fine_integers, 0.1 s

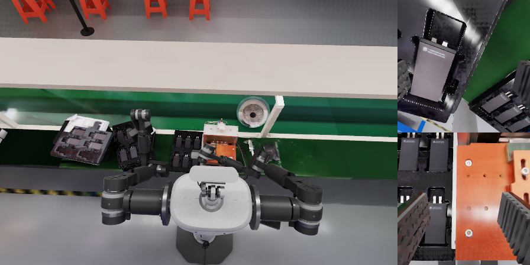R 404 35 166, 54 -2 -84, -3 -100 0, 50. L 473 434 191, -2 0 -100, 67 -74 -1, 80. Camera -175 31 1445, 49 3 -87, 5 -100 -1
40431,3533,16602,29994,-429,8881,5035,47264,43361,19109,-29255,-11327,277,8000

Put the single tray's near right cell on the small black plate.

40374,4882,16769,29866,-451,9367,4975,47264,43362,19109,-29249,-11344,277,8000
